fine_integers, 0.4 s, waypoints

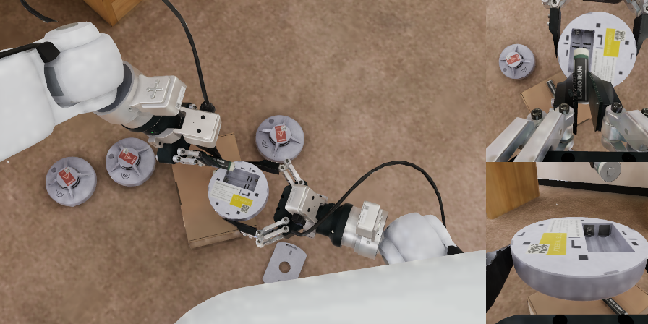R 358 11 218, 49 85 -17, 87 -50 0, 97. L 392 32 282, -20 -45 -87, -90 43 -1, 13. Camera 102 37 1192, 30 -5 -95, -16 -99 0
35810,1083,21825,-17404,-10086,-14669,9683,39184,3250,28174,14370,-22748,3888,1308

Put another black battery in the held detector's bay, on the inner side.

36164,2036,21675,-17393,-10067,-14644,5634,38023,2522,26440,13738,-23035,3689,0
